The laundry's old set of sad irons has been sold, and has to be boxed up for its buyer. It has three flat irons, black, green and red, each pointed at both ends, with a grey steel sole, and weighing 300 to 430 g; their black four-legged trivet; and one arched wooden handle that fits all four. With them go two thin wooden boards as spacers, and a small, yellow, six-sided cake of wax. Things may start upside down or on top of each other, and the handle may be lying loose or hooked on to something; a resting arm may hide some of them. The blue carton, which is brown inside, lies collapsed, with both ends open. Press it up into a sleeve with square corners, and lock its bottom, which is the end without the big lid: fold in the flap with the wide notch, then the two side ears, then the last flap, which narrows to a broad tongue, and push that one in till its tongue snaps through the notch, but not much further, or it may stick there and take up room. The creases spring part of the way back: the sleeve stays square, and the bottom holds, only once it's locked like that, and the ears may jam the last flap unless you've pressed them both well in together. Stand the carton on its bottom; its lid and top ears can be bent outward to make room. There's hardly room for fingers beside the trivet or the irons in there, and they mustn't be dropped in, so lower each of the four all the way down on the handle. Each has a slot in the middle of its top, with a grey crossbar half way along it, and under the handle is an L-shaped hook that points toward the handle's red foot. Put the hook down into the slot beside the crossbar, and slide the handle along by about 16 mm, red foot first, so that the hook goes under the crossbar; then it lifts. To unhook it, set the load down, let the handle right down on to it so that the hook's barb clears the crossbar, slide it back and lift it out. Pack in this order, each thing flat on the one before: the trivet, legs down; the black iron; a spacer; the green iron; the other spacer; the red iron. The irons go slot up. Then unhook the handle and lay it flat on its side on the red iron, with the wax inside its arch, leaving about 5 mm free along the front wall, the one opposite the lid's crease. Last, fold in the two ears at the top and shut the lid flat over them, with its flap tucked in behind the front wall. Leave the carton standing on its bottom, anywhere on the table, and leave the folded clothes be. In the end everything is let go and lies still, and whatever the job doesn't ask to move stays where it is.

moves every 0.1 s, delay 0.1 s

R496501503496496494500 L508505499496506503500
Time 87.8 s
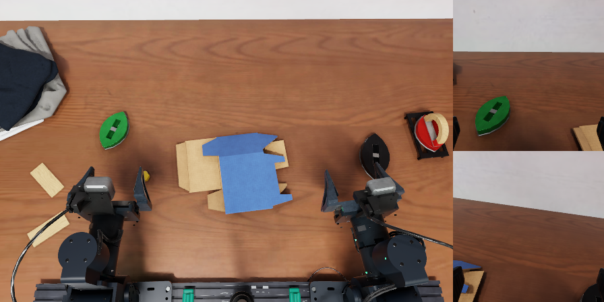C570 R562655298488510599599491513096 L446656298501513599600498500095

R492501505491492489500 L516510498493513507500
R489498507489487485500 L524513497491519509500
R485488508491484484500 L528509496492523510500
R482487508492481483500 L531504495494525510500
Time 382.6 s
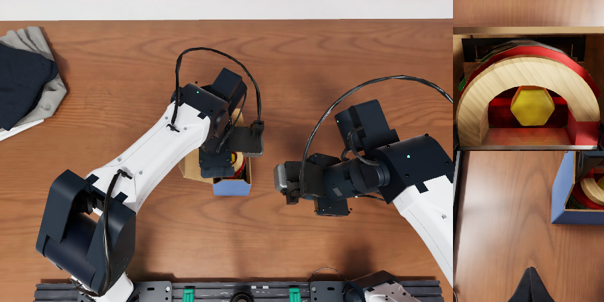C570 R531654283446584498496500600000 L499677310516599500503499400082

L501495498
L501495498
L501495498
L501494498
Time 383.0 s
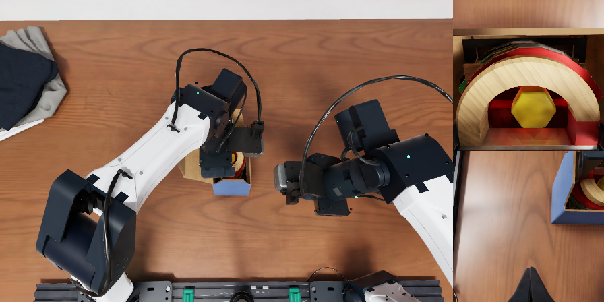C570 R531654283446584498496500600000 L499677310516599500503500400082

L501494499
L501494500
L502495500
L502496500
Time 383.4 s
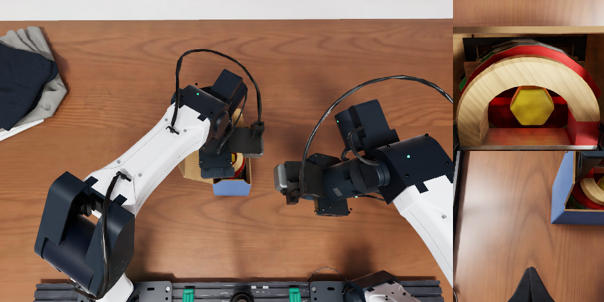C570 R531654283446584498496500600000 L499677310516599501503501400082

L502498500
L502498500
L501498500
L501498500
L501499501
hold
L501502500499500500500
L501504500498500501500
L501507500
L501509500497500501500
L501511500497500501500
L500513499496500502500
L500516499495500502500
L500518499495500503500
L500516499495500502500
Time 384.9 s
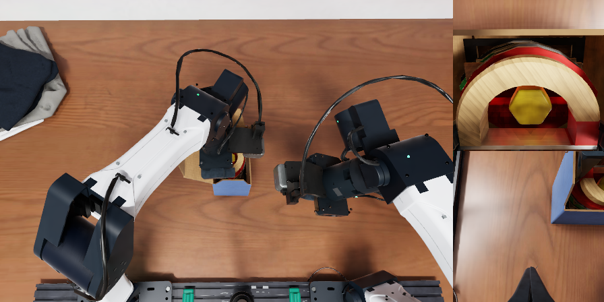C570 R531654283446584498496500600000 L499677310516599501503501400082

L500513499496500502500
L500512500496500502500
L500512500497500502500
L500512500497500502500
L500512500496500502500
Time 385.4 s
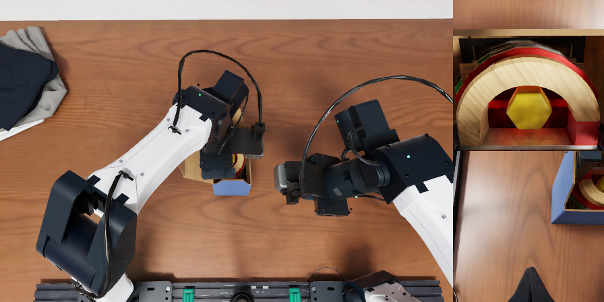C570 R531654283446584498496500600000 L499678310515599500503500400082

L499510500497500501500
L500500500500500500500
L500500500
L500499500
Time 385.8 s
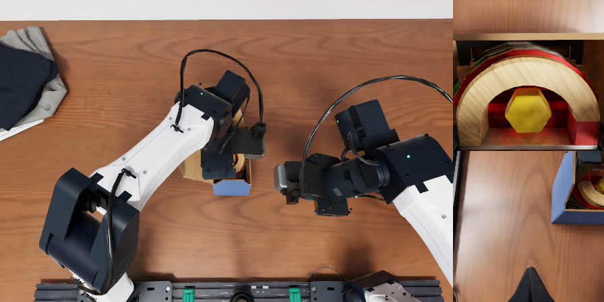C570 R531654283446584498496500600000 L500678310515599499503499400082

L500498501
hold
L500498501501500500514
L500498501501500500512
L500498501501500500507
L500498501
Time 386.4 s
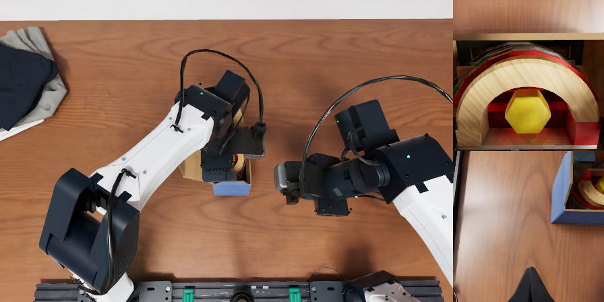C570 R531654283446584498496500600000 L500678310515599499503499400093

L500498501
L500498501
L500498501
L500498501
L500498501
L500498501
L500498501
L501498501
L500498501
L501498501
L501498501
L501498501
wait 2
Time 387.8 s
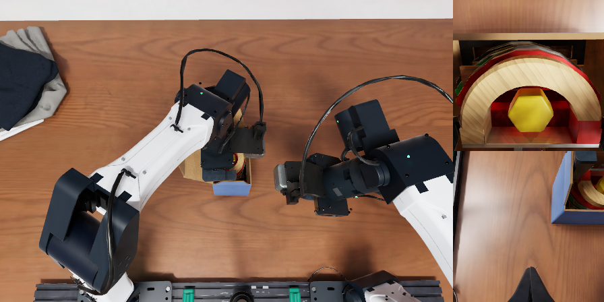C570 R531654283446584498496500600000 L499678310515599500503499400093

hold
L500484499503500497500
L500469500507500495500
L500463501509500493500
L498456501507503490487
L495457501503505489487
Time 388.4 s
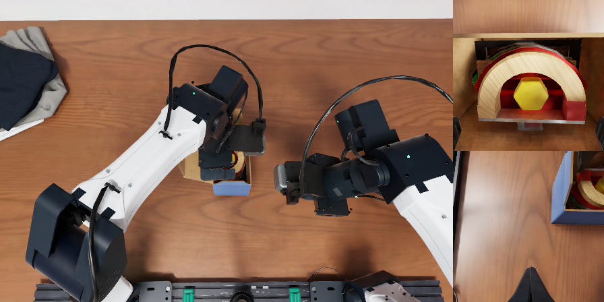C570 R531654283446584498496500600000 L499670310518598506503505400090

L494456501500508487494
L496467502501507489500
R491504500 L497466501502509488487
R481508501 L494463499502510487487
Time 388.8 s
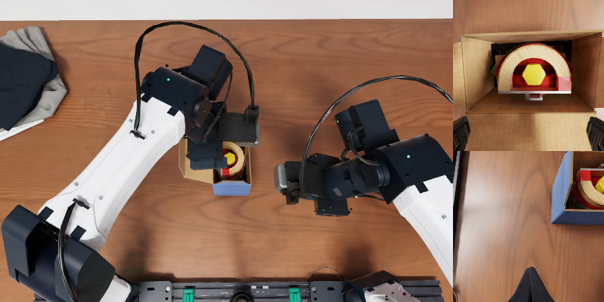C570 R530654283445584498496499600000 L497658310527596505500505400078

R474511500 L491456501503510484494
R483509499497503499500 L495465502503508486500
R484509499497504498500 L493466500504508486487
R481510502498504497500 L488466498504508485487
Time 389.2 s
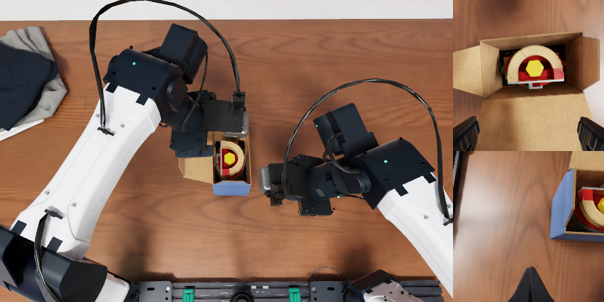C570 R523656284444583498493498600000 L494647310538593504495506400065

R476513502498503497500 L481460500506507484493
R485511501498504497500 L488468500506506486500
R485511501498505497500 L484475500506505486487
R481511503499505497500 L475482499503502486487
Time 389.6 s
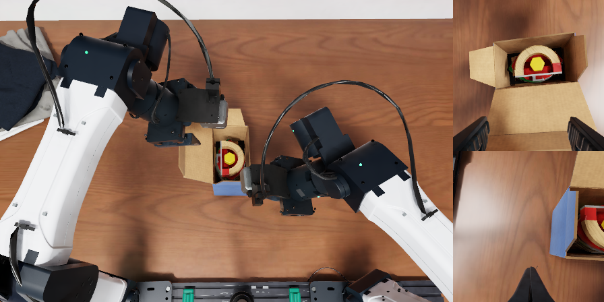C570 R516659284443582497493499600000 L488637311548588505494510401052

R477514503499504497500 L465482500503500485494
R477516503498504496500 L467495499504500483486
R476515503499504496500 L471507500506501482487
R476514503499505497500 L474519497505501482494
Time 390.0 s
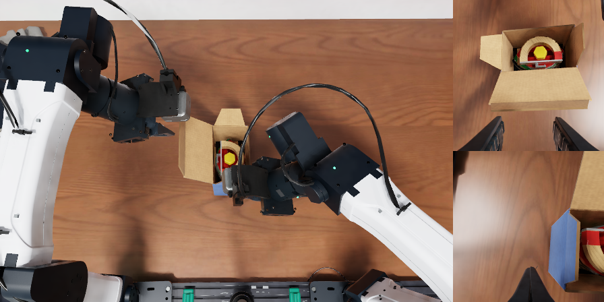C570 R508662284444582497493499600000 L475634311558581509500511401033

R485508503500505497500 L484529497502503482487
R494504503500505497500 L493535496499505481487
R499501504501504498500 L499538497498505480494
R499501512501503498500 L502542499497504479491
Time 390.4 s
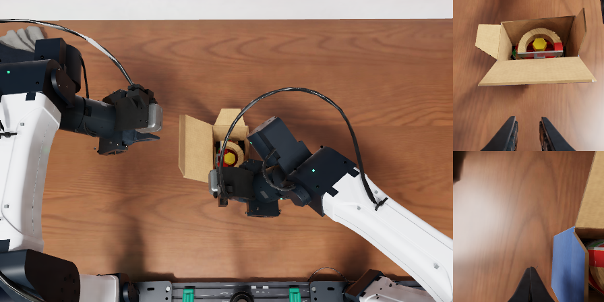C570 R503665284445583496494501600000 L468643310569572509502511401018

R499502520501503498500 L503546499496503478491
R498500524502502499500 L504540498497503480500
R497495530504502501500 L504534499495501480493
R496493533505501501500 L503531499493499480493
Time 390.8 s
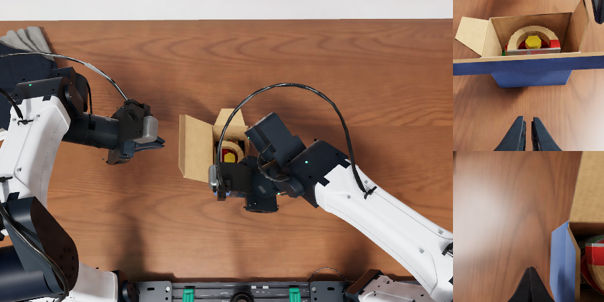C570 R503668287447584495497504600000 L468657310580560503501504400004

R496497535504500501500 L502522499495498484500
R496500535504499502500 L502513499498498489500
R496506527504499502500 L502504499501499493500
R497511522505499501500 L501503499500499494500
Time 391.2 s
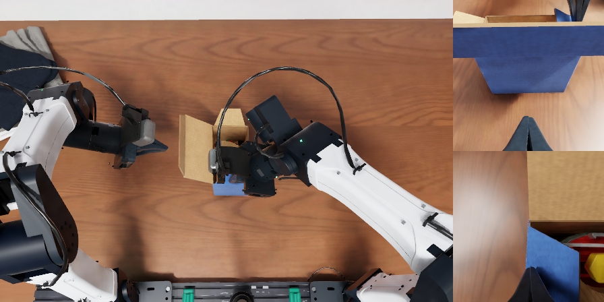C570 R503670295446584495497504600000 L469663311586551501501500400000

R499508517505500500500 L500504498499499495500
R501506511503501499500 L500505498499499495500
R502504508502501498500 L500505497498499496500
R502504506502501498500 L500504498499499498500
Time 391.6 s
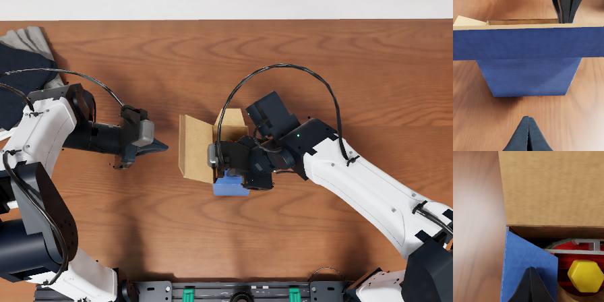C570 R502671298444583497496501600000 L469663311588548502502500400000

R502489507502501498500
R502474508502501498500
R501467511503501499500
R497466527506501501500
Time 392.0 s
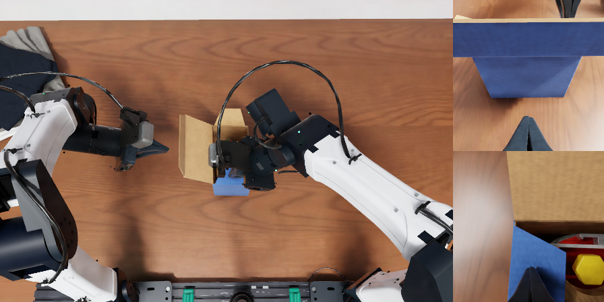C570 R503669298446584494496505600000 L469664310588547502502499400000

R497469538505501501500
R497478534505500500500
R498488536504499501500
R497493539504499501500
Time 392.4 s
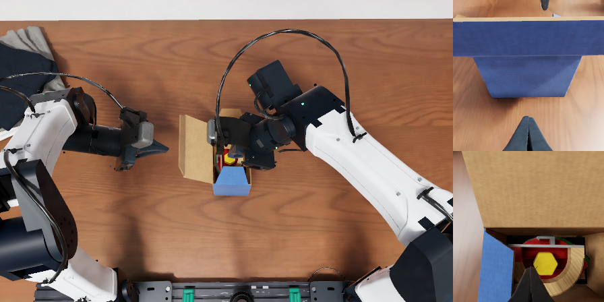C570 R502662307446584496497503600000 L469664310588547502502500400000

R497494543504499501500
R497494543503499501500
R496493544503499502500
R495492542504499503500
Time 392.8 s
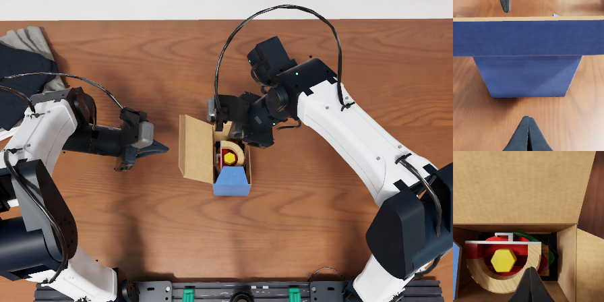C570 R502663319448585496498503600000 L469664310588547502502500400000

R496494542503498503500
R495493543503498502500
R495494542503498503500
R496502536503499503500
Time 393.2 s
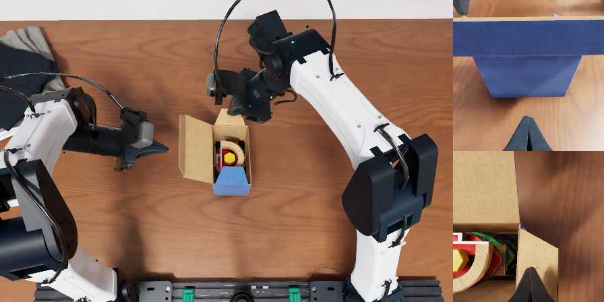C570 R502663333448585497498502600000 L469664310588547502502500400000

R496509530503499503500
R496517520502499502500
R497523512
R497514507
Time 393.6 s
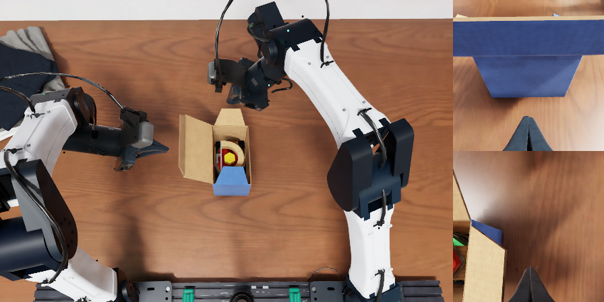C570 R501669342447585498497501600000 L469664310588547502502500400000

R499508501
R499500492
R499496485
R499487479
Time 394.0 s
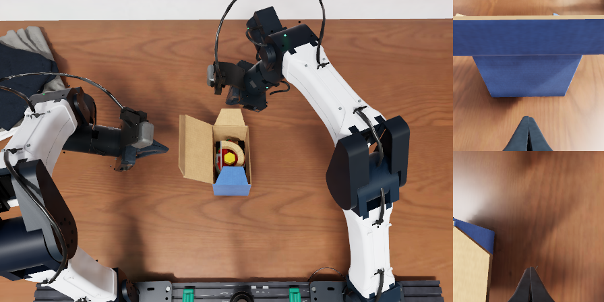C570 R501673342447585497497502600000 L469664310588547502502500400000

R498470482503500502500
R496462484504500503500
R495470483503500502500
R495480483
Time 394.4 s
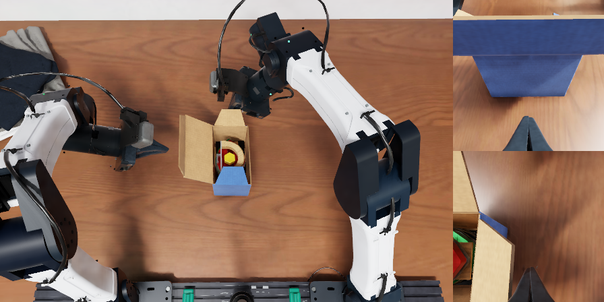C570 R503671338447585497497501600000 L469664310588547502502499400000

R495485483
R495485486
R495484487503500502500
R495483488503500502500
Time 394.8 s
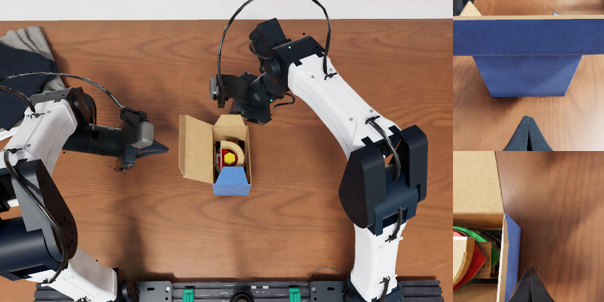C570 R503671333447585496496503600000 L469664310588547502502500400000

R495483487503500502500
R495483491503501502500
R494483493502501502500
R494484496
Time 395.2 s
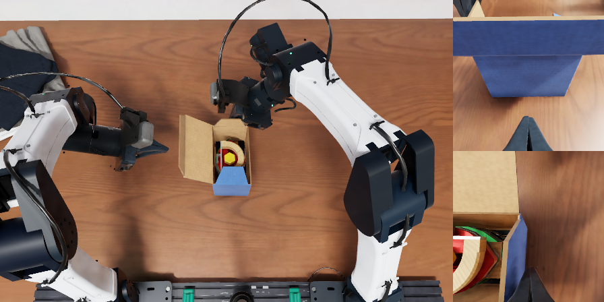C570 R503670331447585496496502600000 L469664310588547502502500400000

R495484496503500502500
R495484496503500502500
R494484496503500502500
R495486497
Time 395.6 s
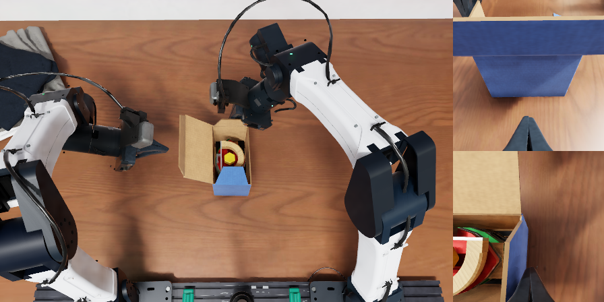C570 R503669330447585496496502600000 L469664310588547502502500400000

R497491499
R499497500
hold
R501505489
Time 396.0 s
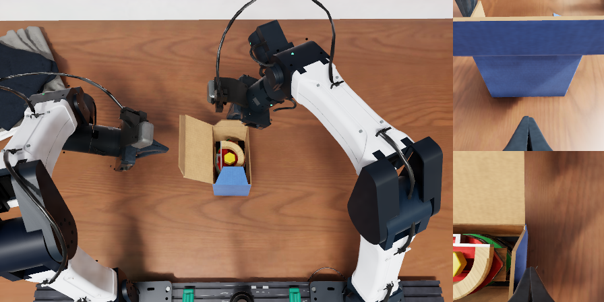C570 R502666330446584498497500600000 L469664310588547502502500400000

R501510478
R501517476
R500521481
R501519487497500498500
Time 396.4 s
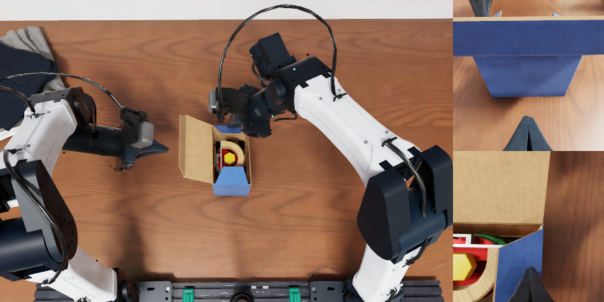C570 R502669325444583501497497600000 L469664310588547502502500400000

R501515491496500497500
R501510495497500498500
R501508497498500498500
R502493495498500498500
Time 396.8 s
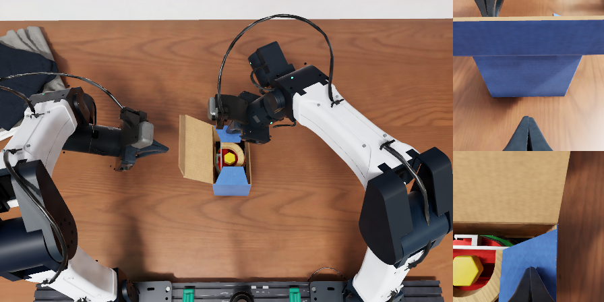C570 R501671323444583500497498600000 L469664310588547502502500400000

R502478494498500498500
R500475497
R506464503504500501500
R516460501505500501500
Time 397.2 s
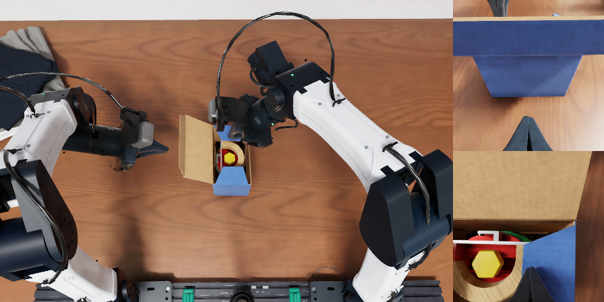C570 R503668320447584495497504600000 L469664310588547502502500400000

R514467503505500501500
R521474503507500502500
R529482499506500502500
R535487494504499501500
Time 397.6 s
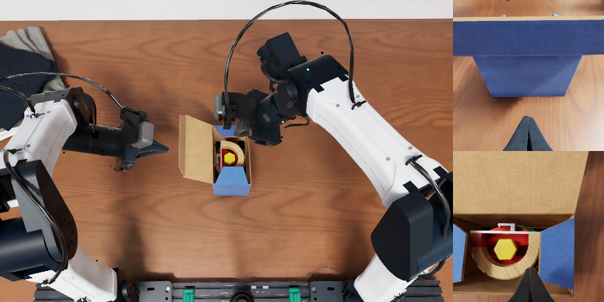C570 R507660317446584497498502600000 L469664310588547502502500400000

R526492495
R520495495502497501500
R518497494
R519496494
